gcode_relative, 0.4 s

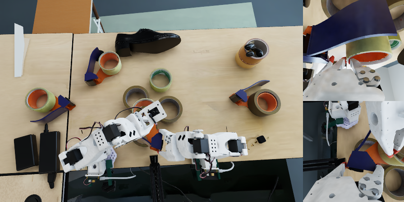R 14 -21 153, 0 53 -85, 100 -3 -1, 53. L 94 9 163, 26 -57 -78, 91 42 0, 3. Camera 6 14 696, 26 -3 -96, -5 -100 2

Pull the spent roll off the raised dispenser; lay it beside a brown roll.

T1 G91 G1 X0.8 Y-0.6 Z-1.1 A-0.2 B0.2 C-0.3 S12.1
T2 G91 G1 X1.5 Y-1.2 Z8.7 A1.4 B2.4 C2.5 S0.0
